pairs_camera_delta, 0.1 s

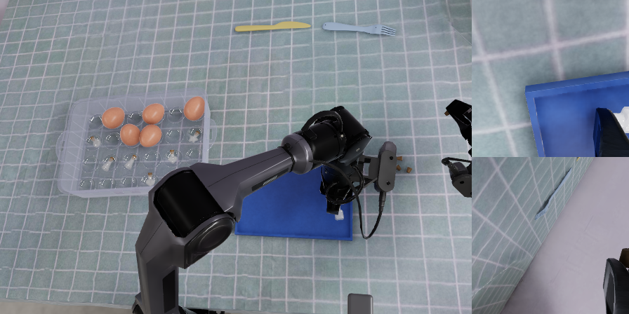R 358 -75 747, -33 -61 72, -66 -40 -64, 7. L 192 58 866, 16 42 89, -23 90 -38, 25. Camera 863, -21 -38 -90

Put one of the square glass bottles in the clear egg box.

R: position x=+0 y=+0 z=+0 rotation rx=+0.0 ry=+0.0 rz=+0.1 grip=-5 | L: position x=+1 y=-12 z=-13 rotation rx=+0.9 ry=+1.3 rz=-1.2 grip=-4
